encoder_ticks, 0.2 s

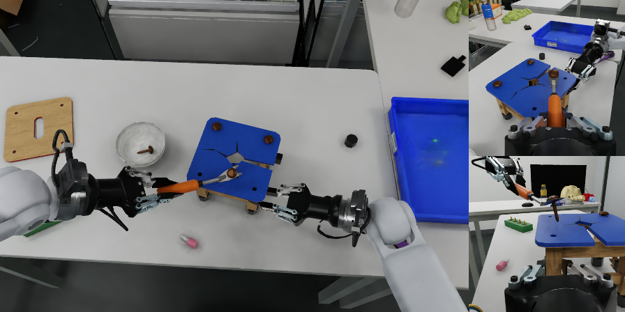R joints -46 56 4 86 23 -6 -58, 479 -8 86, 20 95 -24, 98 -21 0, 24. L joints -79 -27 138 -115 -80 0 23, 444 149 186, 34 -72 -60, -91 -41 -1, 21. Camera 167 14 896, 45 3 -89, 7 -100 0
1529,2685,2089,3024,2308,1981,1383,24,1153,1735,3613,739,1142,2044,2314,21

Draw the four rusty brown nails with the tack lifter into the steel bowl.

1529,2686,2087,3025,2307,1979,1382,0,1120,1767,3630,782,1160,2072,2368,0
